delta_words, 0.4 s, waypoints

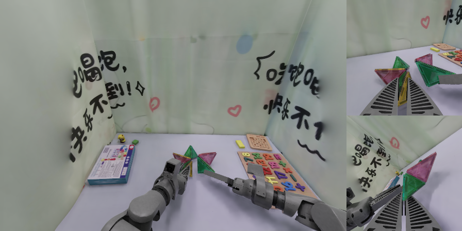R 151 529 411, -82 17 55, 46 76 45, 6. L 55 534 448, 41 41 82, 90 0 -44, 21. Base. Camera 584, 0 50 87, 100 0 0

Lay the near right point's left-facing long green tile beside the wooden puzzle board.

R right 34 up 37 away 18 tipaway 20 ccw 1 tipright 14 close 6 L up 15 near 5 tipleft 2 close 1 B500500500
